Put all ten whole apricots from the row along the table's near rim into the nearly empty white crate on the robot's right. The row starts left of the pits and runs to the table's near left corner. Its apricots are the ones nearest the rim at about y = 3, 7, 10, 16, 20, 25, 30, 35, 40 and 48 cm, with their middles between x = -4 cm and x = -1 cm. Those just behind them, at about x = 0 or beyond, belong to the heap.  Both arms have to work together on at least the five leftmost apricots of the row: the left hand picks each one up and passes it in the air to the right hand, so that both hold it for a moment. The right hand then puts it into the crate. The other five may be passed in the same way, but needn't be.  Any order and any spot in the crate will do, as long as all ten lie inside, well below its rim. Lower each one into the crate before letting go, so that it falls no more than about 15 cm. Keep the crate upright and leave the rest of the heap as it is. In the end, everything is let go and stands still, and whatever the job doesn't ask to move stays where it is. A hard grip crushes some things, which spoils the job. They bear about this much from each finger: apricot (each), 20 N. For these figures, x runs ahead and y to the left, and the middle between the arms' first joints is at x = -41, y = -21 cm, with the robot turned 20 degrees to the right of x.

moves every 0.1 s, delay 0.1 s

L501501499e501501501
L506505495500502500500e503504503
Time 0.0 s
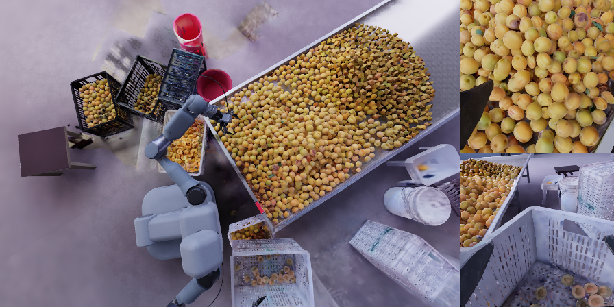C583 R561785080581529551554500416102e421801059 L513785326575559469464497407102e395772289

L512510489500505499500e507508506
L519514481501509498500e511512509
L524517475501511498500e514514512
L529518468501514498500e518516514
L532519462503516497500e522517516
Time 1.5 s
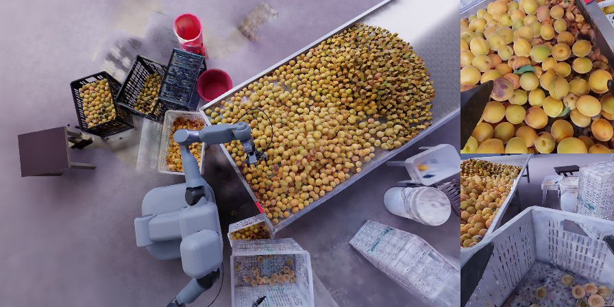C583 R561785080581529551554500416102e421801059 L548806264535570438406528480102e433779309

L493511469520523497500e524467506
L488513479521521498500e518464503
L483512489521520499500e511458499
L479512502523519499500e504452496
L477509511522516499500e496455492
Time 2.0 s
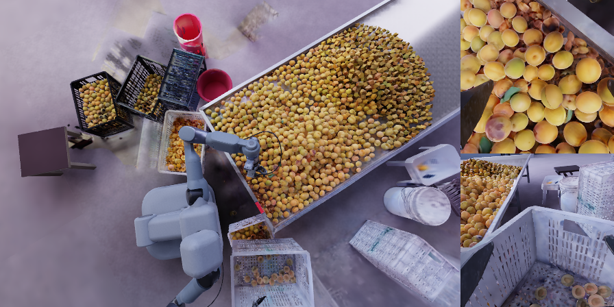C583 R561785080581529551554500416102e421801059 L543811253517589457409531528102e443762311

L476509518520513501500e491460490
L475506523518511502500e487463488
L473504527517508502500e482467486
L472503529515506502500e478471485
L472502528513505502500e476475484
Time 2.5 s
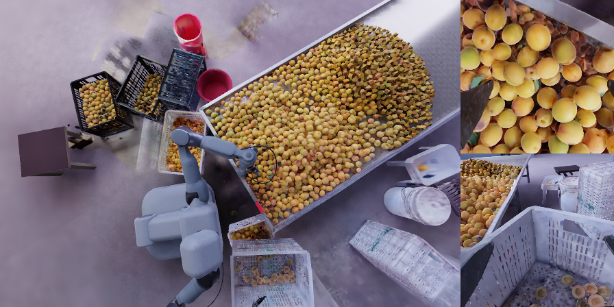C583 R561785080581529551554500416102e421801059 L531815265510599486418516554102e437742305

L473501527511503502500e476480484
L474499524509502502500e477484485
L476499521508501502500e479488486
L479500518506501502500e482491488
L483500514504501502500e485493490
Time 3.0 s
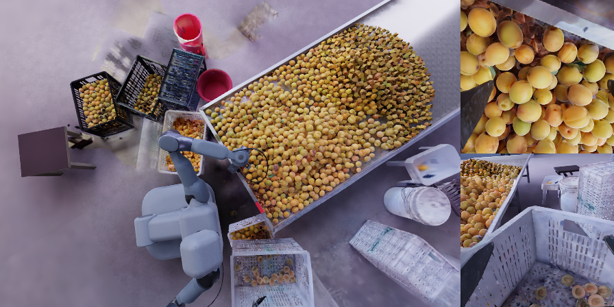C583 R561785080581529551554500416102e421801059 L518814278506600504420503560102e426733298

L487499510503500501500e488495492
L492499506e492498495
L497500502e497499498
hold
hold
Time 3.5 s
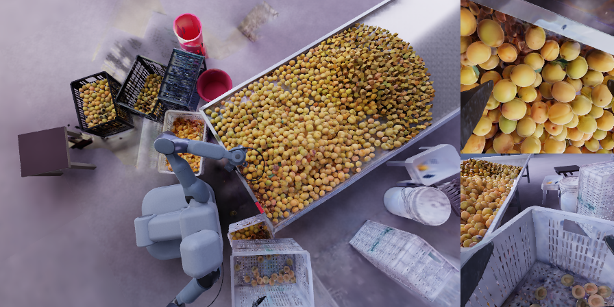C583 R561785080581529551554500416102e421801059 L514814281505600507420500560102e422731295

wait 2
L502510499499498503460
L505519497498496505460
L509532494495493508460e539481504
L512540493494491510479e552476503
L507533498496492510491
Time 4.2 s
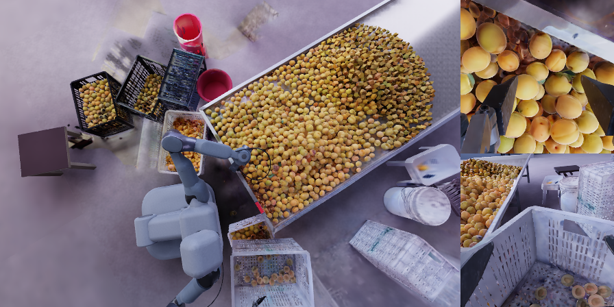C583 R561785080581529551554500416102e421801059 L517824279497600502416496554057e431728297

L505522498497495506500
L504509499498498502500e516488495
L501502500e508487493
L500499503
hold
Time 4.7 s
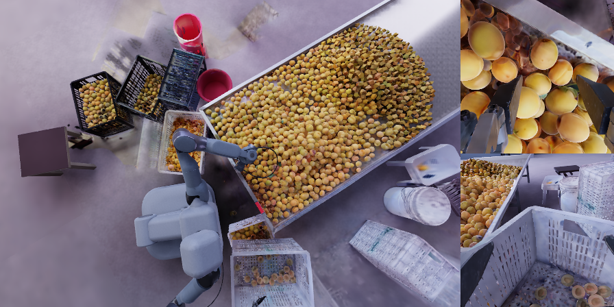C583 R561785080581529551554500416102e421801059 L519831279489599499414491550052e443722297

hold
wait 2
L500505499500500500495
L499510499500500500495
L497519497500500500492e508495498
L495525496500500501492e511497499
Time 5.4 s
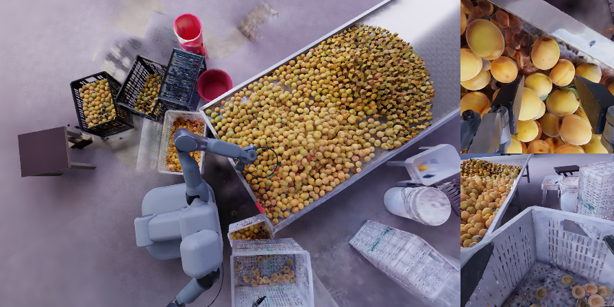C583 R561785080581529551554500416102e421801059 L519834279490599498413492549047e444723297

L492523497500500502493
L494520496
L496517497
L496515498
L497512498
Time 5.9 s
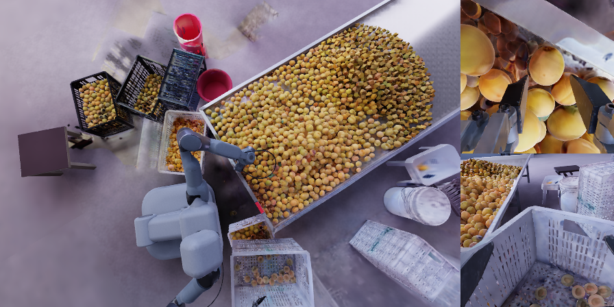C583 R561785080581529551554500416102e421801059 L518844278489599499413491549040e448724298

L497511498
L497511498
L497510498
L497509498
L498509498
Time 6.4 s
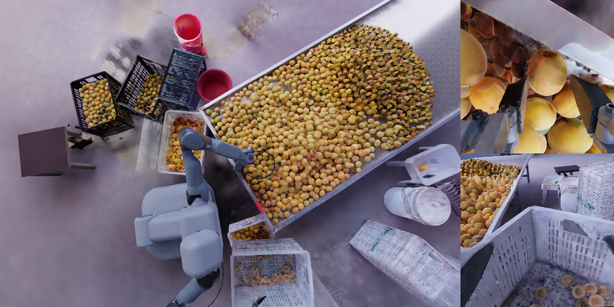C583 R561785080581529551554500416102e421801059 L517849277489599499413491549040e450726300

L498508498
L498507498
L499504499
L499503498
L499502499500500500495
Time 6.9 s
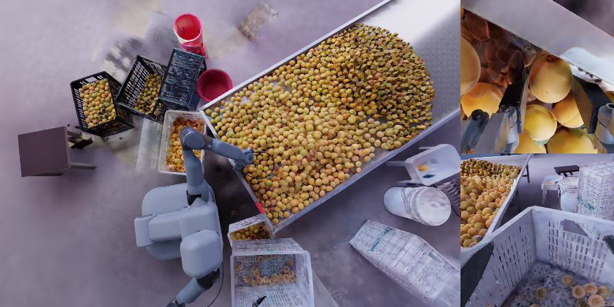C583 R561785080581529551554500416102e421801059 L517851277489599498413491549040e451727301

L499501499500500500495
L500500499500500500492
L500500499500500500492
L500500499500500500492
L499501499500500500495
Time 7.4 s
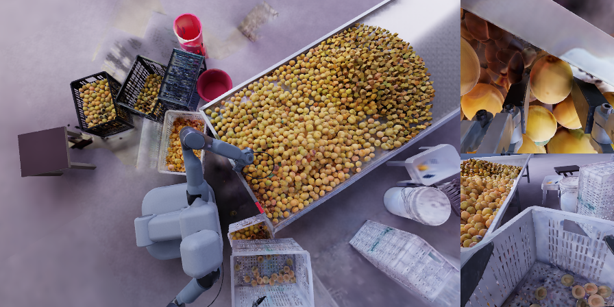C583 R561785080581529551554500416102e421801059 L517852277489599499413491549035e451727301

L499500499500500500506
hold
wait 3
R500502510500498499495 L500496500
R500504521499495498495 L500492500
R499508542498490496492e495486498 L500484501
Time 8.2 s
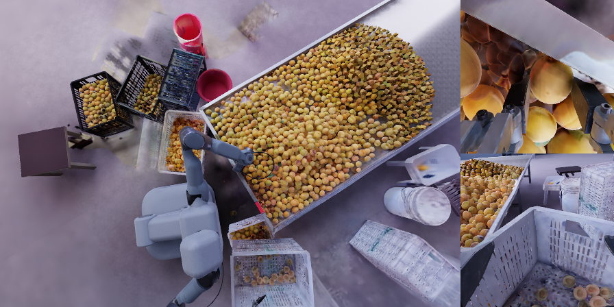C583 R561786082580528553555500417099e421801059 L516851277489599498413491549035e450727300

R498511558498486495492e497483495 L500478501
R497517566498485496492 L503468502503503496500
R497515567498485495492 L505460503506505492500
R497513568498484494492 L517458496509508486500
R497513568498484494492 L527460489511510482500
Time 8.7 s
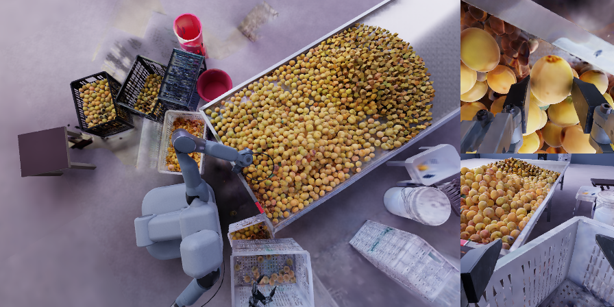C583 R560792111568523570573490432087e424797055 L519836277497600504415495553035e442721296

R497513567498484494492 L537471477512511481500
R496513567498484494492 L543481470512511482500
R496513566498485495492 L541489463512512483500
R495513566499485495492 L540490461512512482500
R495513566499484494492 L527493465502516487500
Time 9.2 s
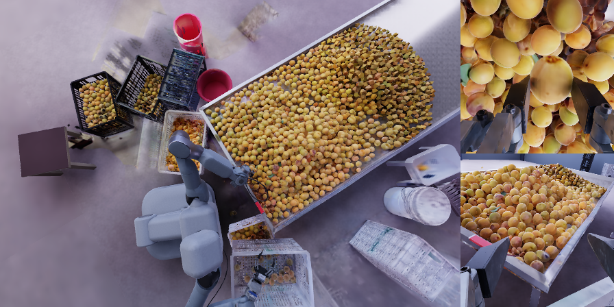C583 R560798145549520585587478455074e443793044 L540823265534591522427511567035e441717292

R495514566498484495492 L517496471493521493500
R496514565497484495492 L517494477489520494500
R497515563497485494492 L518492479489519493500
R498516562497485495493 L518492479489519493500
R497518562497485495500 L517492478489520493500
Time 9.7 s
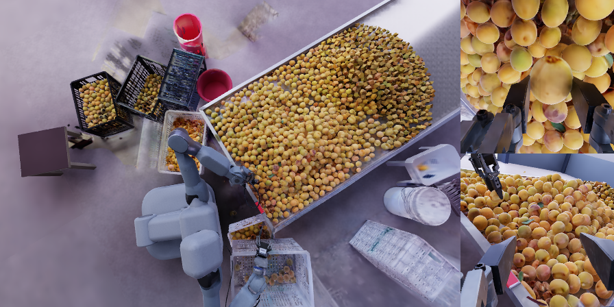C583 R559804180526518595592467481061e486773037 L549821249550586494460530587035e438729299

R499519561497485495500 L518492477489520493500
R498519561497485495500 L517492476489519494500
R501515556497487494500 L515494480490517495500
R501513551498488495500 L513494483490515495500
R503508535499492496500 L510495489493510496500e509507504
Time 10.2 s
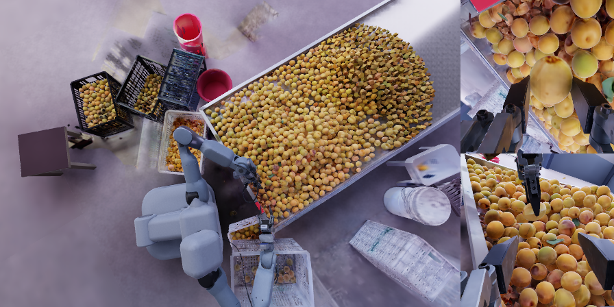C583 R557812211501522598590457508059e530751059 L556818235550576459497549587035e439747308

R504505521499496498500 L507497495496506497500e507487498
R504502509 L504499500500503499500
R502500503 L502501503
L501499502
L501499502
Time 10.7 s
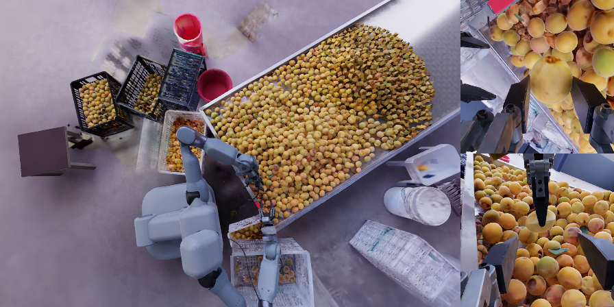C583 R558814219496523597588455514059e540750069 L558817232549572451505554584035e441747308

hold
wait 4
R498503507
R496505514
R496507523
R497508528
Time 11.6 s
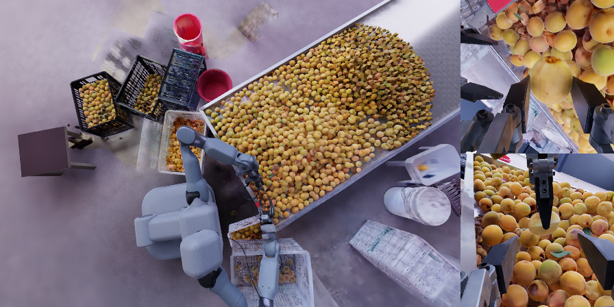C583 R557815223496523597588455514059e542751072 L559817233549572451505553584035e441747308

R497508528
R499507525
R500505519500501500495
R501503514500501500495
R501502508500500500492
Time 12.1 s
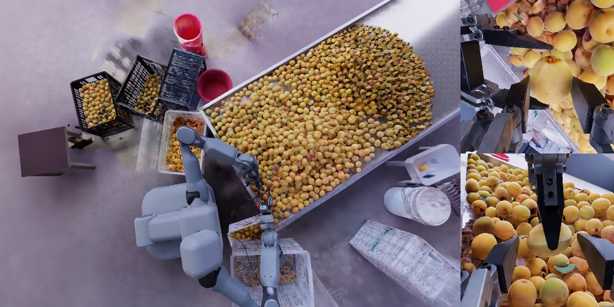C583 R555818235496523597588455514056e549753083 L559817233549572451505553584035e441747308

R501501505500500499492
R502500502500501500492
R501500501500501500492
R501500500500500500492
R500500500500500500492
